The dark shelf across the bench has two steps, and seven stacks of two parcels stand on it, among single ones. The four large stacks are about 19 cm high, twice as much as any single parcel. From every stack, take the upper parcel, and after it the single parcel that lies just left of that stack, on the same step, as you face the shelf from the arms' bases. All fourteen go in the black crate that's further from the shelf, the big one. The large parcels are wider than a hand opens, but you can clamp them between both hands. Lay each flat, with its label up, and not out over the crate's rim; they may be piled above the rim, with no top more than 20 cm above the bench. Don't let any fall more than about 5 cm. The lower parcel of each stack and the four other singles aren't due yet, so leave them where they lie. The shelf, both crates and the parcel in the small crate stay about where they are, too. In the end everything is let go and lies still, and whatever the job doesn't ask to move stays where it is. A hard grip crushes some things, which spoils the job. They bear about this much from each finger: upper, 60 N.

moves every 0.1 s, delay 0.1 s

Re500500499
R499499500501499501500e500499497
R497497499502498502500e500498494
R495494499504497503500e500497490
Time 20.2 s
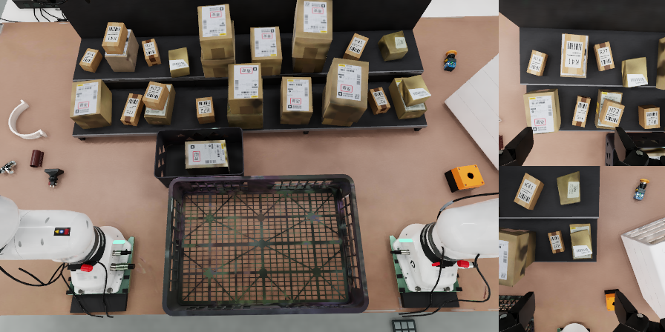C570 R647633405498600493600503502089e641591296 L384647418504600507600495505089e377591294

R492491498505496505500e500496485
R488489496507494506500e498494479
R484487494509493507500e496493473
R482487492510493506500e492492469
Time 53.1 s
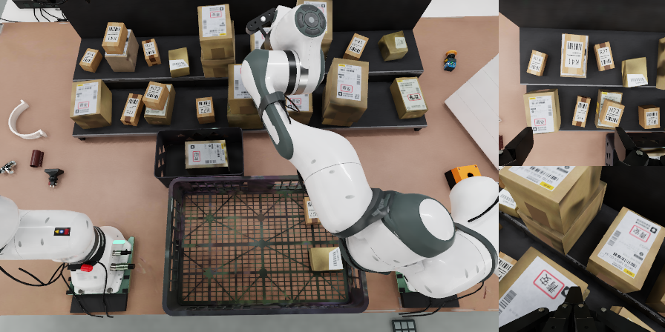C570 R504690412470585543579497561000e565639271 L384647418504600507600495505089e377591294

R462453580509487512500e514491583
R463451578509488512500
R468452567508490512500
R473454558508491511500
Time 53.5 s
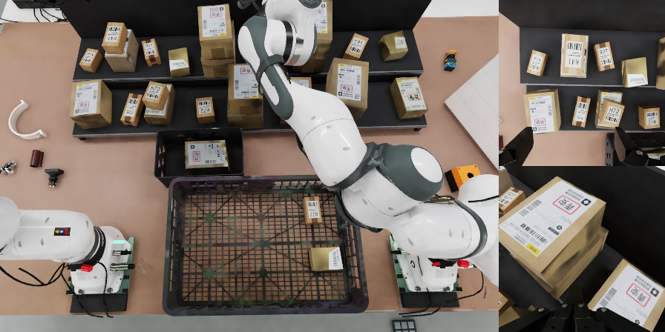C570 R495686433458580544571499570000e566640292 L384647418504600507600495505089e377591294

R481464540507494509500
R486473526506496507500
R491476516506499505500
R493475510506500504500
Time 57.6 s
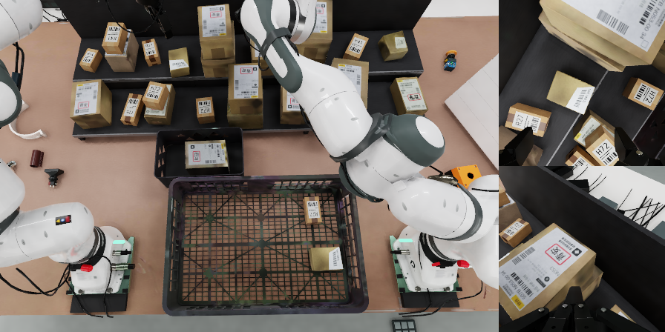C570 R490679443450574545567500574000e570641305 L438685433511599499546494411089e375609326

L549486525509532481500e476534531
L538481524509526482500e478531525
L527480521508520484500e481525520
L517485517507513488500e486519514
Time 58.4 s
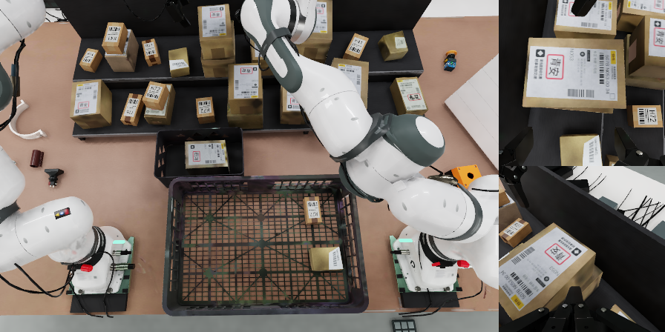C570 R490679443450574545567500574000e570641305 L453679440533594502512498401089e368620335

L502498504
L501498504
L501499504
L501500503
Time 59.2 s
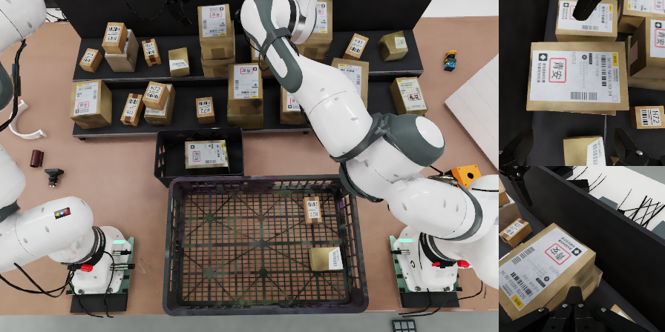C570 R490679443450574545567500574000e570641305 L453678442534594503510500401089e367621336

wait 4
L497497498e499496497
L493487495e497490492
L487473489501501500500e495480483
L480457480501502500500e494468472
L474443468501503500500e495456458
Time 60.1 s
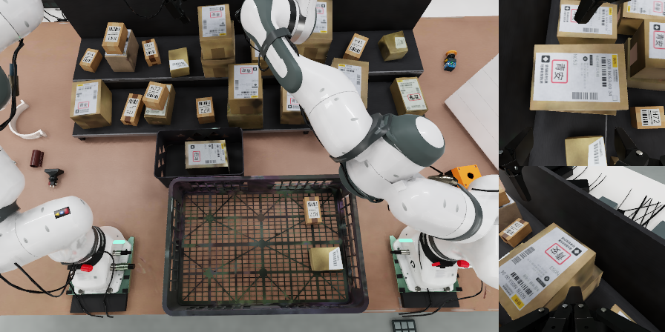C570 R490679443450574545567500574000e570641304 L452673442536593505509501400089e366618333

L469436455500504502500e498445444
L468436444500504504500e504439432
L469443435500504505500e514438422
L473454431500503506500e525441415
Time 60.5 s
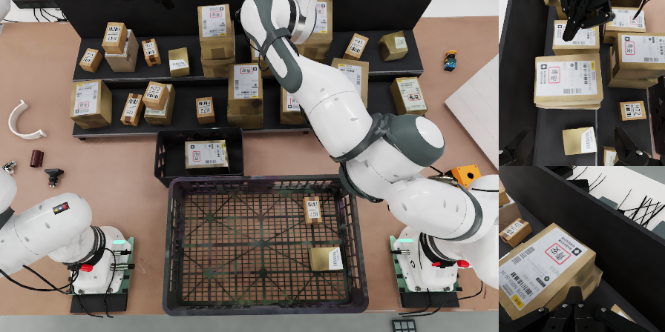C570 R490679443450574545567500574000e570641304 L446651431540592504503503400089e366607321

L477468430499502507500e538447411
L481484433499500508500e552456411
L485498439498498508500e566467415
L488512448498496507500e578478421
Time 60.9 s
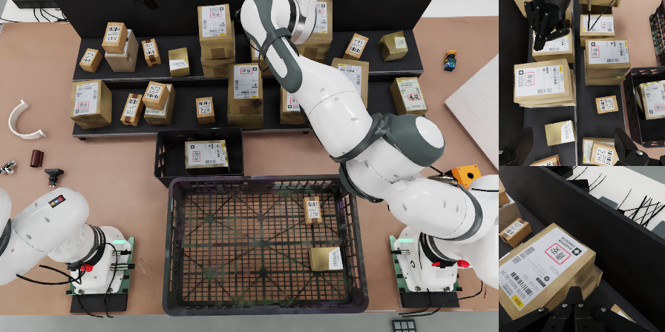C570 R490679443450574545567500574000e570641304 L443640412539592500498501400089e375594301

L489524459499495507500e588491430
L488534471500493506500e595503441
L486542482500492506500e599515453
L485546492501491505500e597524466
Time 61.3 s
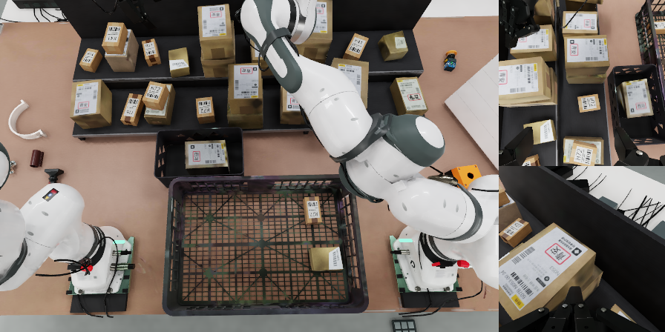C570 R490679443450574545567500574000e570641304 L443646401537593497498498400089e393592286

L483546500502490505500e592531477
L482543506503490504500e584535486
L483536509504491503500e573536492
L485528510504493503500e560533496
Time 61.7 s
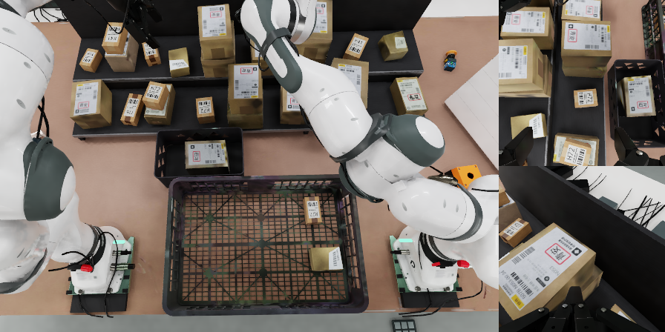C570 R490679443450574545567500574000e570641304 L440659400536593498505496400089e412597281

L488517509504494502500e545527498
L493507507504496502500e532520498
L497500505503497501500
L499496503503498500500
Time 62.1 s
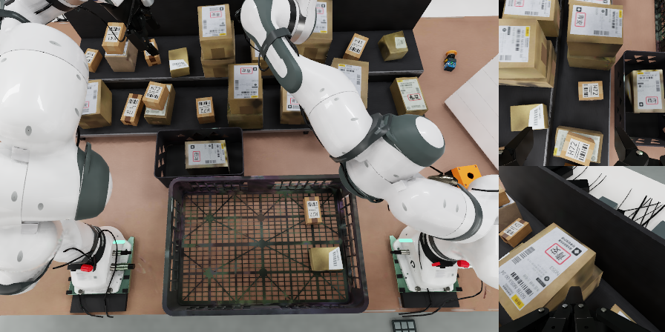C570 R490679443450574545567500574000e570641304 L437665401533594501509498400089e420601281

L500495503503498499500
L500494503503498498500
L501494503503498498500
L499495502503499499500
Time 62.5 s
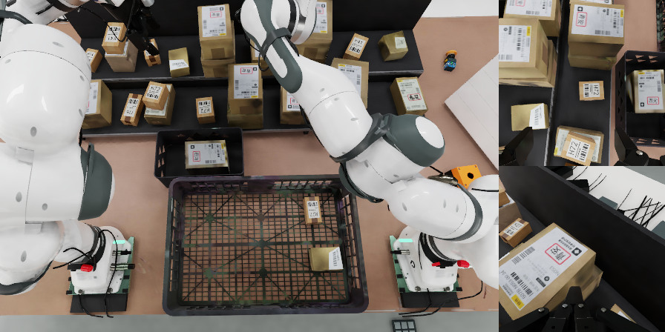C570 R490679443450574545567500574000e570641304 L437664402535594501509498400089e422602281

L499497501
hold
hold
hold
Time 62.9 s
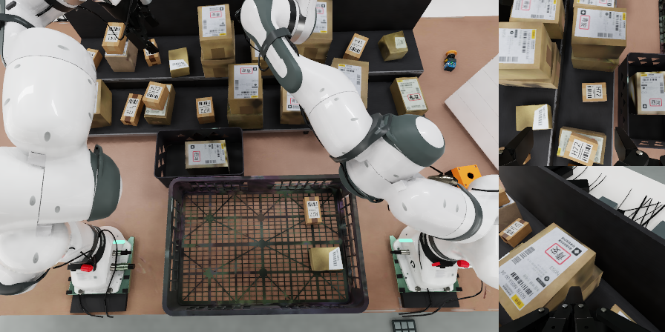C570 R490679443450574545567500574000e570641304 L437664402534594504510500400089e424604280

hold
hold
hold
hold
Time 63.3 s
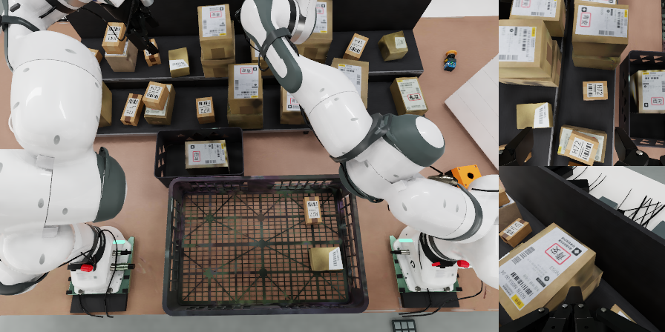C570 R490679443450574545567500574000e570641304 L437664402533594504510501401089e425604280

hold
L508503510499500499490
L513507520499500499490
L522515542499500499490
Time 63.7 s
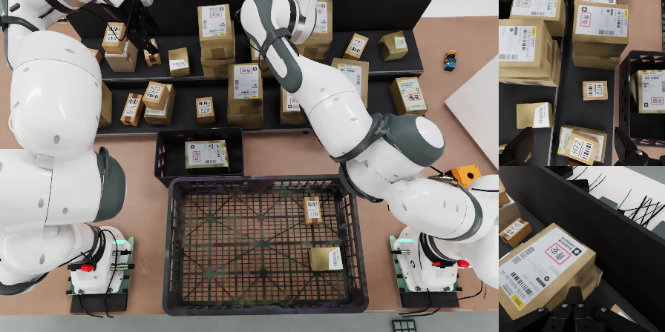C570 R490679443450574545567500574000e570641304 L437665403533594503510500400080e425605283

L528519562
L533521578
L535520586
L532516580
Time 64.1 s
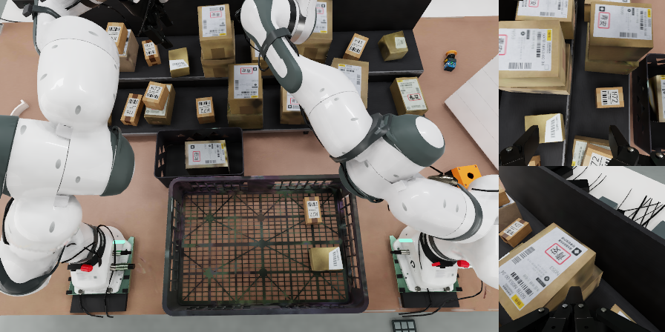C570 R490679443450574545567500574000e570641304 L445675420535594502508499400079e425610298

L530515572501498502500
L525511554501498503500
L523505540501498504500
L519496525501498503500
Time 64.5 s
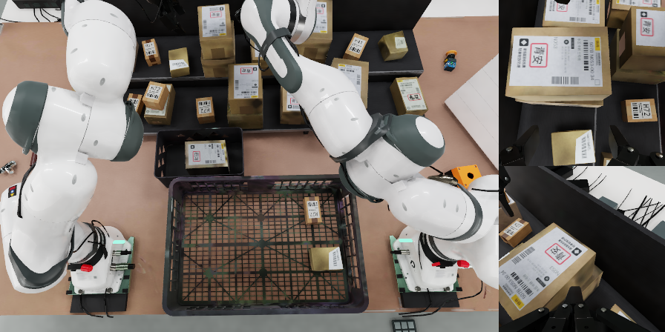C570 R490679443450574545567500574000e570641304 L449683437535593502509498400079e424619314

L516487515
L513482509
L511479506
L510480505
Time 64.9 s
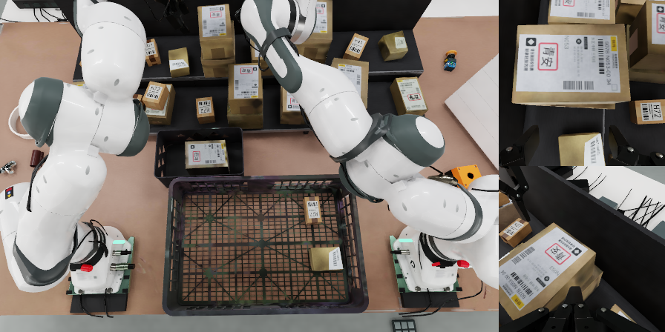C570 R490679443450574545567500574000e570641304 L451685440533594502508499400079e425623318

L509480505
L508483504
L506488502
L502493500
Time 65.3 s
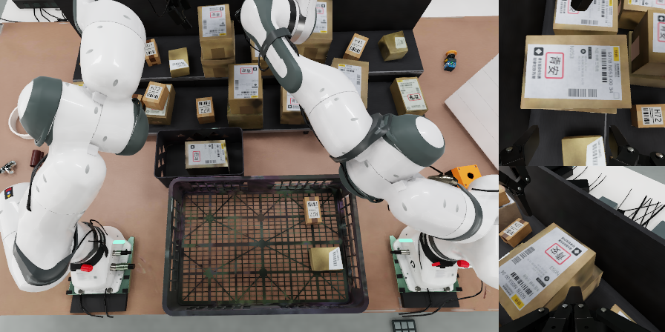C570 R490679443450574545567500574000e570641304 L453681441533594503510500401079e424623319

L500497499
L500499498
L500499498
L500500498
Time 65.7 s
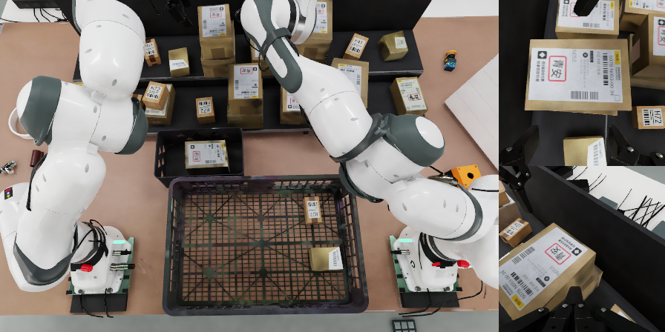C570 R490679443450574545567500574000e570641304 L453680442534594503510500401079e424623319

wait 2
L499501499
L498501499
L498501499
L498501499
L498501499
L499501499
L499501499
L499501499
hold
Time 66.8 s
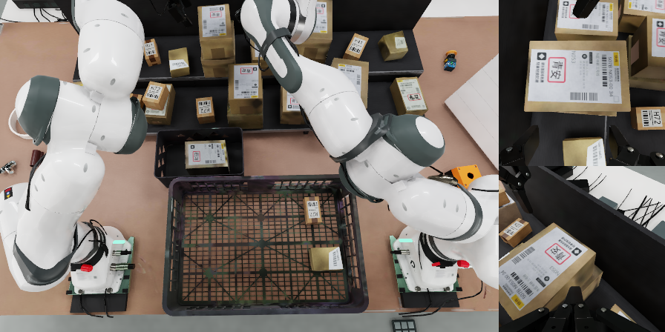C570 R490679443450574545567500574000e570641304 L453680441534594503510500401079e423623319

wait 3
R498510501501500501500 L502510500501501500500
R495520502 L505521502
R494533502 L506533503
R494542502 L506542504503501500500
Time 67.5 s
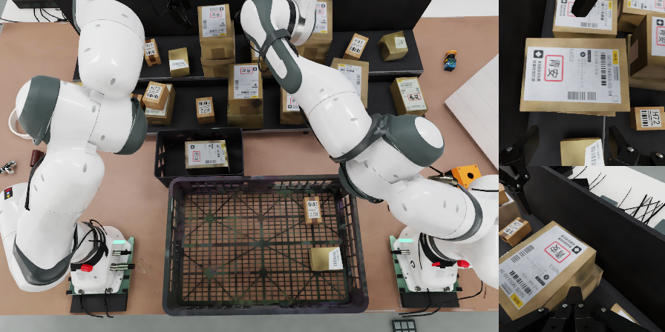C570 R490682443450574545567501574000e570643304 L454684441535594502511498401079e424623319

R495539502 L504540505504501501500
R497533502 L502535506504501501500
R493518503 L505522508504501500500
R489507504502500501500 L508511510503501500500
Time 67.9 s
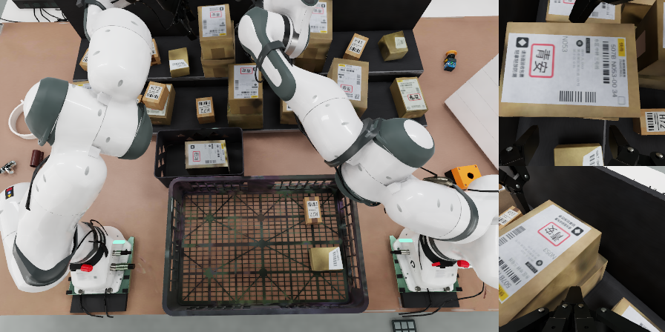C570 R489693443451574545568500574000e568646304 L455694440533594502511498401079e426624318

R484500502 L512504511503501499500
R480497500501500503500 L516501512504501498500
R476496497501499504500 L522499511504501497500
R473496495500498504500 L527497510504501497500
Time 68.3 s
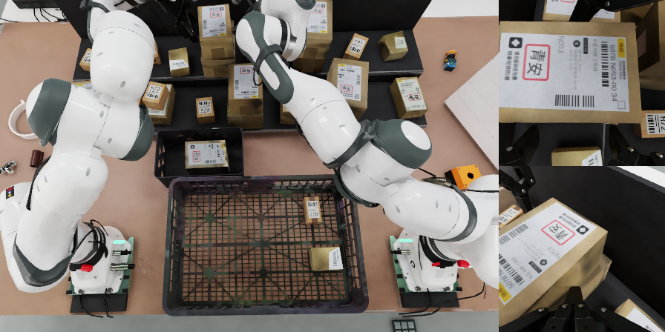C570 R487693442450574545567500574000e568647304 L457694439535594502511498401079e427625318

R469496492500497504500 L531496509503501496500
R463495488499496505500 L538494507503501495500
R464487487499496505500 L537485505502501495500
R465478486498496504500 L536477503502501495500
R465468485498496505500 L534466502501501495500
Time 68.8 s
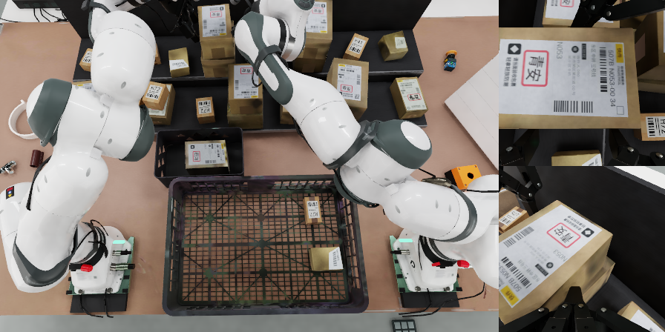C570 R487692442450573546567499574000e568646304 L458693440535594502510499401079e427625318

R465460483497495505500 L532458499500501495500
R466462482496495505500 L532460498500502495500
R466466482496495504500 L532465499500502495500
R467476482496495504500 L533475499501502496500
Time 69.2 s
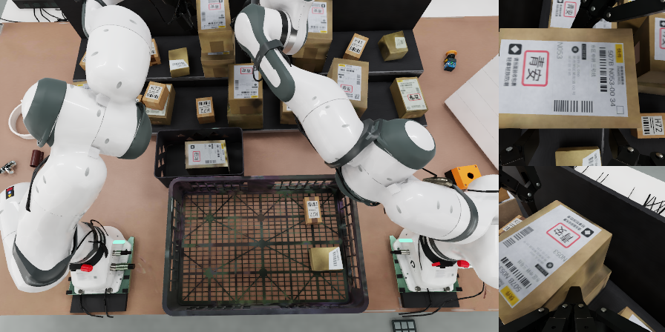C570 R486683442449573546567500574000e569645304 L458684439535594502511498401079e425623318

R467484483497495504500 L533484500501502496500
R467490484497495504500 L533490500501501496500
R467492484497495503500 L533492500501501496500
R467492484497495503500 L533492500501501496500
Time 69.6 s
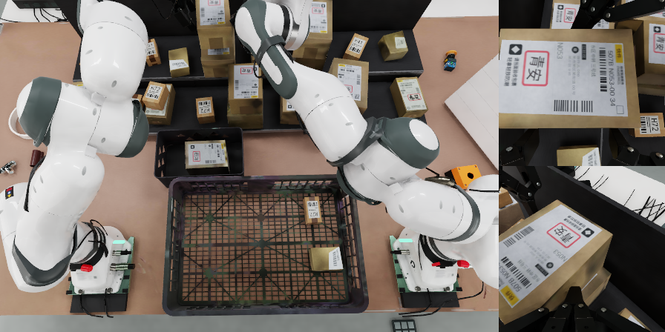C570 R486681442449573546567500574000e569643304 L458682439535594502510499401079e424622318

R467492484497495503500 L533492500501501496500
R467492484497495503500 L533492500501501496500
R467492484497495504500 L533492500501501496500
R463483480497495504500 L536485497500502497500
R460473476497494504500 L540478494500502497500
R462464466497492504500 L541469484500502497500
R465457456498490504500 L542463474500502496500
R467460440497488504500 L544465460501503496500
R470466426497486504500 L546471447502503495500
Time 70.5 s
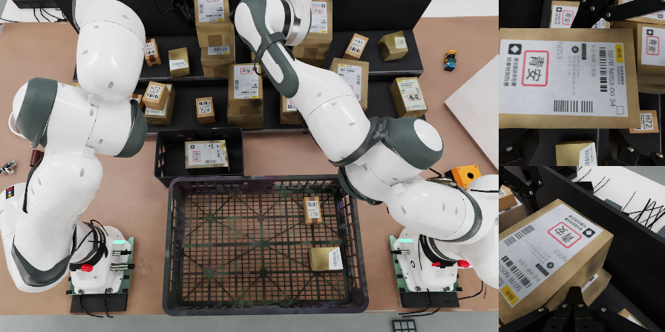C570 R486674438449573545565499576000e569639300 L457675436532595502510499401079e425619313

R473477408496483504500 L549482429502504495500
R475486395496482504500 L550492415502504494500
R477492386496480504500 L552498407502504493500
R477494381496479504500 L552501402501504493500
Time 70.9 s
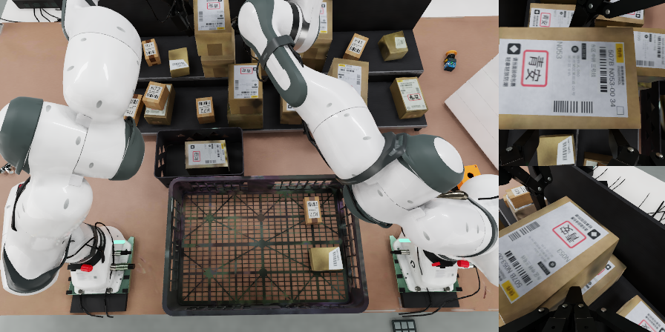C570 R488671419447575539557498582000e570630284 L459671417528596502509499400079e427612296

R477494380496479505500 L549503403502504494500
R476492382496479505500e538452434 L546503405504503497500
R476489385497480505500e543455441 L547501407504502496500
R476486388497480506500 L548497408505501494500
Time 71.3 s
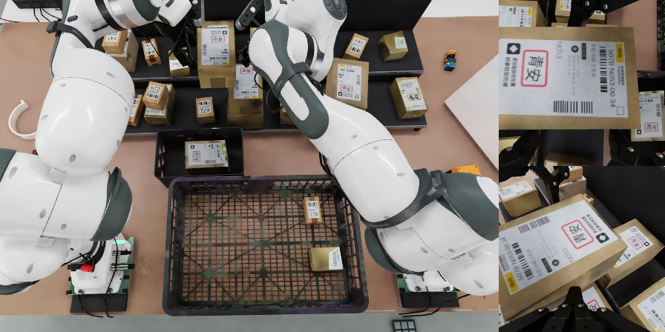C570 R492675391444578529544498590000e577620263 L463675389527596499507497400079e426606271

R476484390498480506500 L548494408505501494500
R476482392498480506500 L547491408506501494500
R477482394499480505500 L547489410507501495500
R478483395499481504500 L546486410508501494500
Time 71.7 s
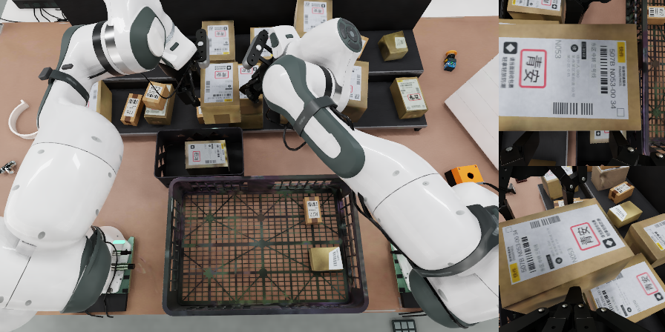C570 R495677363442579519530500595000e589612246 L466679361525597496505494400079e422607247

R480485397500482503500 L546484410509501494500
R482486398501483502500 L546482410509501493500
R483486399501484502500 L545481410509501492500
R483485399502485503500 L545481410509501491500
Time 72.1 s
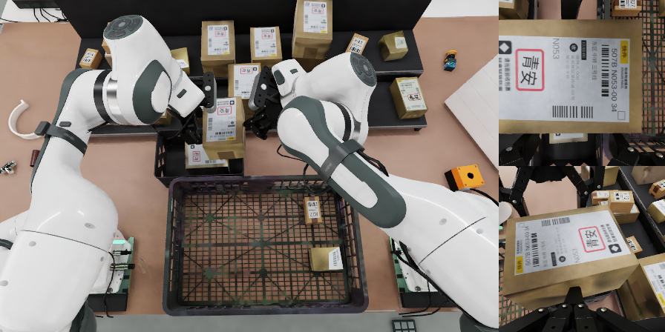C570 R498678337441580509517501599000e603609232 L468682335520598495503494400079e415616224

R483485400502486503500 L544480410509501490500
R483484399502488503500 L544480409509501489500
R483484399502490504500 L543480409508501488500
R483483398501492505500 L542480408508501487500
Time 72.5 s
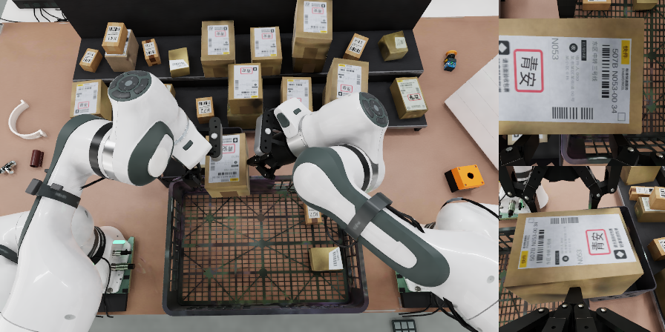C570 R500681310442581502504501600000e617611221 L470684308517599496503495400079e402628206

R483484398501494506500 L540479410509501486500
R482484398501496507500 L538479412509501486500
R482486399501498507500 L538480413509501485500e435558472
R482488400502499507500 L538482413509500485500e434551481
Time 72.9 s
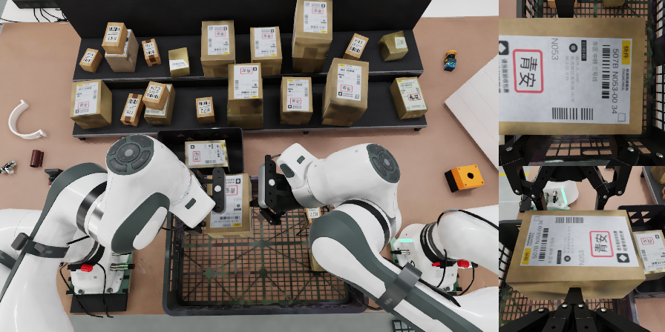C570 R502682283442581499499501600000e632618210 L472686281516599498502497400079e383641196

R482498406502500507500 L540491417507500484500
R481506413502501507500 L541500421504500483500
R481519430502502507500 L541513437504500483500e453533498
R480529445503502507500 L541522452504500483500e461526501
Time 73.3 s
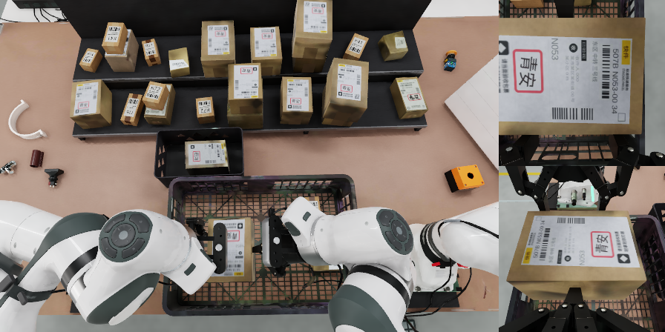C570 R503687257442581498498501600000e645627203 L473691256517599498501498400079e365649193

R476545464503501507500 L540537467503500484500
R472556477502500506500 L539549475499500485500
R470563488502500506500 L539555487499501485500e493509500
R468565496502500506500 L540556497500501486500e502504499
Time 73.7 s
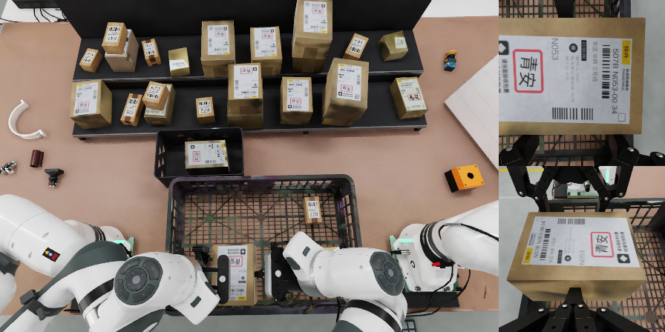C570 R504707248441581499499500600000e647634199 L474712247518598499501499400079e355653194

R466559499502500506500 L538548501500501487500
R465554496502499506500 L536541500499501488500
R465543494502499505500 L534529498498502488500
R467536494502499505500 L533522497498502489500e516500496
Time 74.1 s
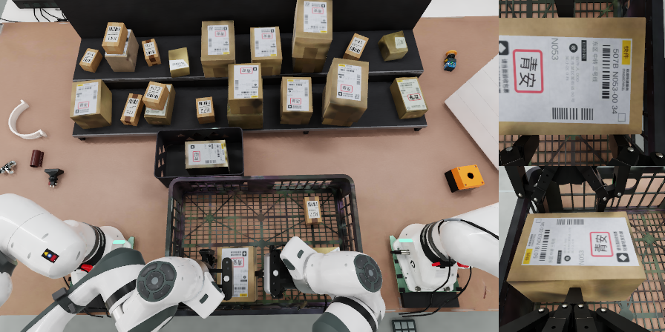C570 R504728249441581499499500600000e641640196 L474733247519598500502499400079e355653194

R468526495502499505500 L534511498499502489500e515500496
R470520495502499505500 L534504497499502489500
R470516494502498505500 L535500496498502489500
R471514493501498505500 L537499495498502489500
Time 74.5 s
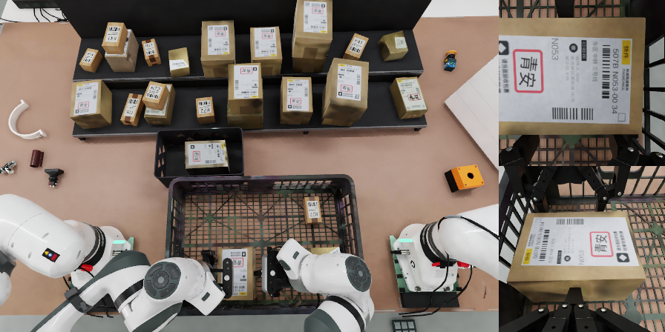C570 R504737249442581500499500600000e637645194 L474741248519598500501500400079e356653194

R472514494501498505500 L537499496498502489500
R472515494501499504500 L537499496499502489500
R473510494501499504500 L537494496499502489500
R472505494501499504500 L537491495499502490500
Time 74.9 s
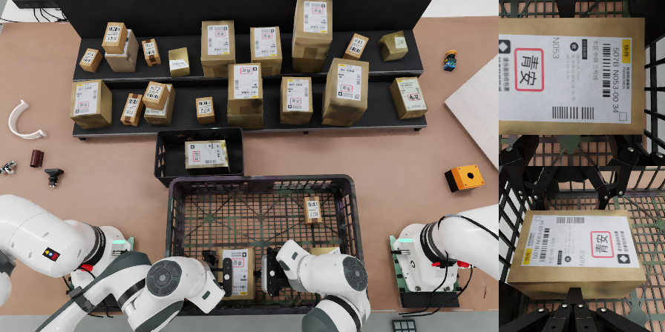C570 R504742249442581500499500600000e636647194 L474745248520598499502499400079e357653194

R471501494501499505500 L536489495499502490500
R471499494501499505500 L536488494499502490500
R471499494501499505500 L536488494499502490500
R471499494501499505500 L536488494499502490500
R471499494501499505500 L536488494499502490500
R471499494501499505500 L536488494499502490500
R476501494500499504500 L530490495499502492500
R481504494500499502500 L525492495499502493500
R490504494500498501500 L516492495498502494500
R498504494 L507492496498502495500
R504501493499498500500 L503490496499502496500
R510497492 L498487496499501497500
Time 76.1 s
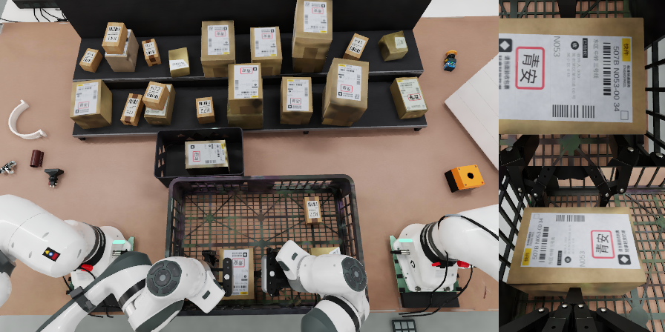C570 R504742249442581500499499600000e636648194 L473746248519598499502499400079e356653194

R512490491 L497478495499502496500
R512483490 L498468495499501496500
R509473491 L500451499499501496510
R507466494498499498500 L501439503498500497510
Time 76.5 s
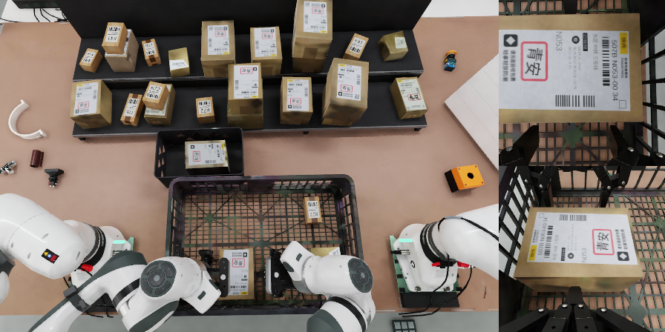C570 R506738249441580500498498600000e640646194 L471741249520598500500500400079e353651195

R504467506497500497540 L503439521498498497510e499482505
R502470516497500497540 L504445537497496497500
R501477535497500497540 L502461556497494498500
R501482548497499496540 L501474568497494498500
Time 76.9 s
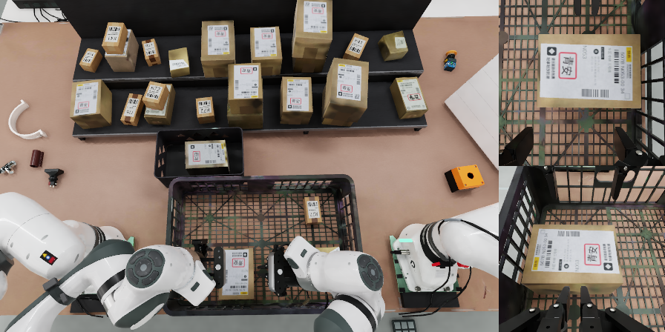C570 R507727254440580501499498600028e641640196 L469726258520598501505500400089e355646196

R500485560497498496540 L501482579498493499500
R498484567497497495530 L502485585498493499500
R496483568497497496517 L504485586499491499500
R495481567497497496500 L505484586498490498500
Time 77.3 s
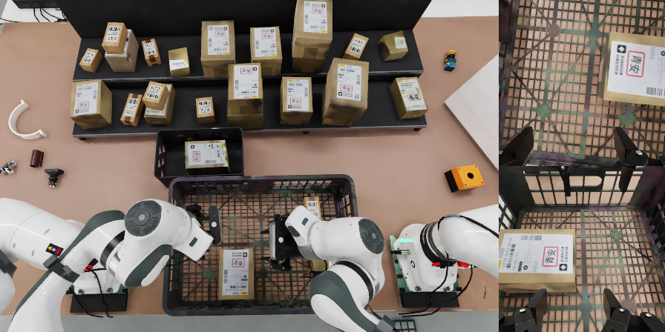C570 R508721275443582502500498600071e632635199 L465724284518598503515500401089e372641196

R494481565497497496500 L505483586499487498500
R493480564497497496500 L507482587499486498500e594481526
R491479564498496497500 L506481589500484499500
R489477565498496497500 L505481591501483499500
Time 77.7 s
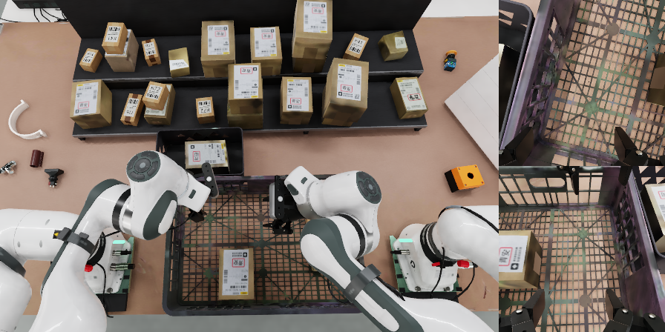C570 R510716297445584501501499600071e617630205 L461724309515599503533498405089e398636201

R489476566498496497500 L503482591501481500500
R489475567498496496500 L501483591501479500500
R490474568498496496500 L500484591501477501500
R490473569498496496500 L498484592501475501500
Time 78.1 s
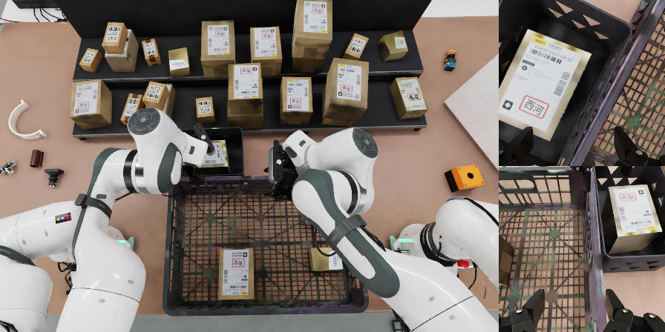C570 R511710318449586501501499600071e603625216 L456722334512599505553498415089e422632216

R491473570498496496500 L497484592501473501500
R491473570498496496500 L496484593501473501500
R492472570498496496500 L495485593500473502500
R492472571498496495500 L494485593500472502500
